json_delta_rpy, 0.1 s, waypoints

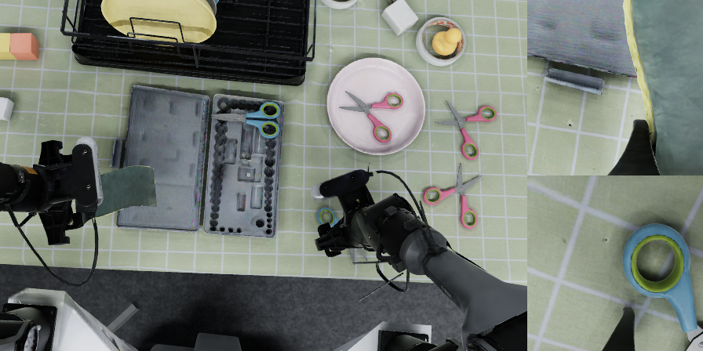R 197 -205 13, -2 0 -100, 42 -91 0, 73. L 210 225 101, 6 -34 -94, -98 -21 1, 53. Camera 144 17 864, 16 -7 -98, 8 -99 9

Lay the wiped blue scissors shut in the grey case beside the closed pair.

{"right": {"position": {"x": 0.4, "y": -0.2, "z": 0.2}, "rotation": {"roll": 0.2, "pitch": -0.4, "yaw": 0.3}, "grip": 0.64}, "left": {"position": {"x": -0.1, "y": -0.6, "z": 0.1}, "rotation": {"roll": 0.4, "pitch": 0.2, "yaw": 0.2}, "grip": 0.13}}
